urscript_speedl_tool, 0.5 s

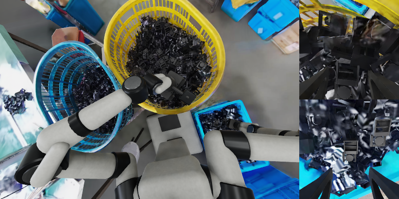R 455 904 -143, 0 100 0, -96 0 27, 51. L 27 480 71, 36 93 -9, -59 15 -79, 56. Camera 1256, -20 98 5, 98 20 0

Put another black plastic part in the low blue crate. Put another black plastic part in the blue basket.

speedl(in_tool([0.000, 0.000, 0.000, 0.00, 0.00, 0.00]), a=5) # right
rq_move(106) # right
speedl(in_tool([-0.003, 0.003, 0.010, -0.01, 0.02, -0.01]), a=5) # left
rq_move(218) # left
